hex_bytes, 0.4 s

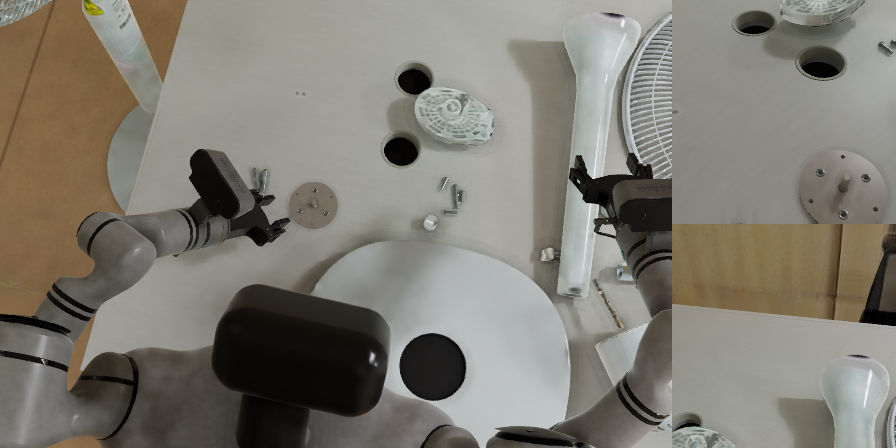R 354 1033 359, -3 58 81, 100 -1 5, 64. L -95 1200 344, 52 78 34, 55 0 -84, 37. Camera 1253, 0 97 26, 100 0 0

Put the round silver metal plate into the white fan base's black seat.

80080080080080080000081B8688247CB7D982B6F7
